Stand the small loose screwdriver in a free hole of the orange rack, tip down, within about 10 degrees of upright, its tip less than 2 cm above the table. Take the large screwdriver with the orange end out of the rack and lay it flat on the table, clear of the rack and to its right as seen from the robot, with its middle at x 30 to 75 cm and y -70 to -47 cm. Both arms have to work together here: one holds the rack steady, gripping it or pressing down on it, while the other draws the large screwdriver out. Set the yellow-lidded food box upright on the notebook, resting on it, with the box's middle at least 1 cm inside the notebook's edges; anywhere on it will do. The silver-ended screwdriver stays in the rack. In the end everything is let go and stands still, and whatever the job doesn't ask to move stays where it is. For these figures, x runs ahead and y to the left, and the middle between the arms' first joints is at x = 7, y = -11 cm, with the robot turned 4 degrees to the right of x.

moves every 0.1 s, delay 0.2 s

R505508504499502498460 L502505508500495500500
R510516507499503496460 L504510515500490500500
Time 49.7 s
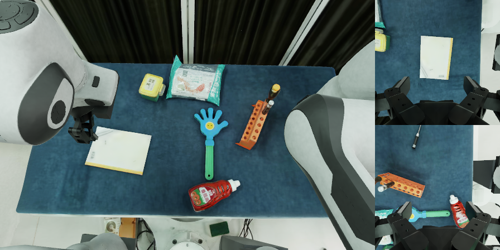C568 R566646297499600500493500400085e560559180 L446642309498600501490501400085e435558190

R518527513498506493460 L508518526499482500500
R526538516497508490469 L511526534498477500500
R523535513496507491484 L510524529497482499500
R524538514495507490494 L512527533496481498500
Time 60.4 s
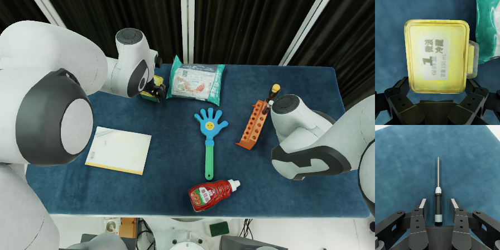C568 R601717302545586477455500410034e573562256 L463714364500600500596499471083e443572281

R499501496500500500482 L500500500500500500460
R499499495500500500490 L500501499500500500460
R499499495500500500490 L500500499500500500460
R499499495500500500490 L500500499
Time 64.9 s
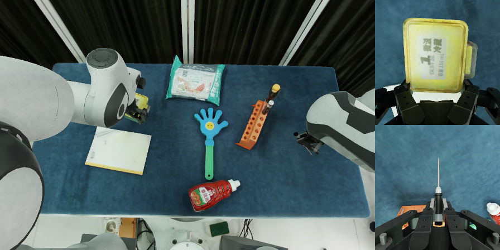C568 R585677311477596512454500411010e566550213 L450701332499600498594500467067e440555253

R468468530515497526490 L483490458501503498490
R467469531516497526490 L482491459502504498490
R467471532516497526490 L482497462502503498490
R468473533516497526490 L483503465502503498490
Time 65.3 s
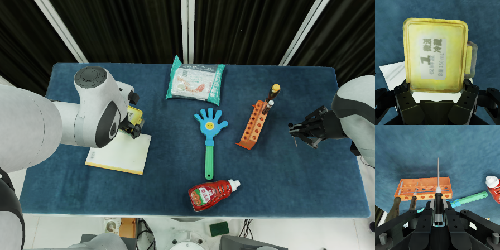C568 R577671316453585523454499411010e569551211 L446701319499600498594500465067e440553244

R470476535516497526490 L486508474502502498490
R473480535515497524490 L490510483
R481486532512497518490 L493507492
R487496530510497513490 L495505499
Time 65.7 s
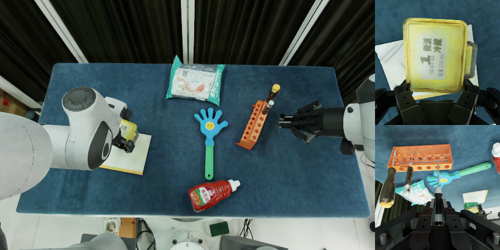C568 R567664320433566534454499411010e571551213 L442704309500600499593500463067e439551239

R491502528509498509490 L496504503
R492504526508498507490 L496505504
R493504524508498506490 L496505504
R495501523507498505490 L496506504
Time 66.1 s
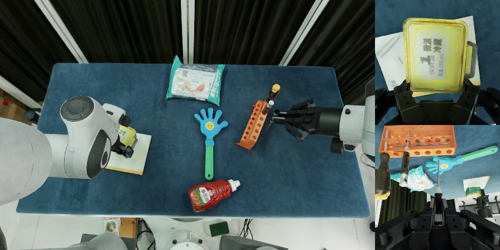C568 R564665323426557536455498411010e572551220 L441705307500600500593500463067e439552239

R497500522507498504490 L496506504
R498500522507498503490 L496507505
R498500522506499502490 L496507505
R498500521506499502490 L496507505
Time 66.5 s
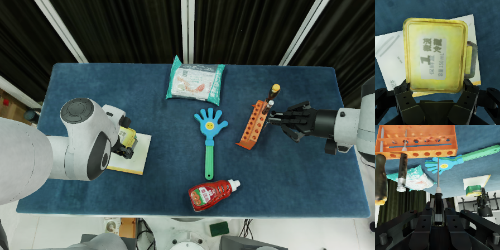C568 R563668323425555536455498411010e572551224 L441706306500600500593500463067e439552240

R498498521506499502490 L496506505
R498496521506498502490 L496505505
R499494521506498502490 L496503506
R499492521506499502490 L495503506
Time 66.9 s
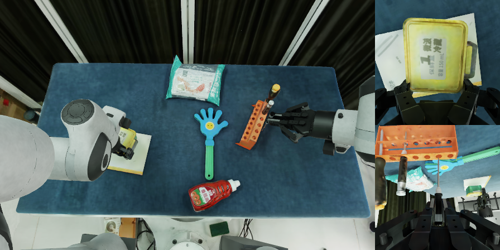C568 R563670323425555536455497411010e572552226 L441707306500600500593500463067e439552241

R499492521507499502490 L495502506
R498492520507499502490 L496502506
R498492520506499502490 L496502506
R498493520506499502490 L496502506
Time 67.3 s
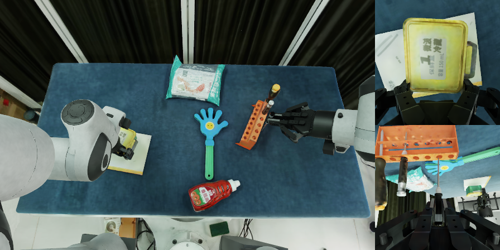C568 R563670323425555536455498410010e572552227 L441707306500600500593500463067e439552242

R498493520506499502490 L496502506
R498493519506499502490 L496502506
R498493520506499502490 L497502506
R498493520506499502490 L499502506
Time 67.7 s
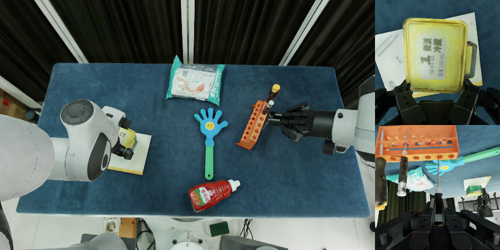C568 R563670323425555536455498410010e572552227 L441707306500600500593500463067e439552242

R498493520506499502490 L501502505
R498493520506499502490 L502501504
R498492520506499502490 L503500503
R499494517505499501490 L502500502
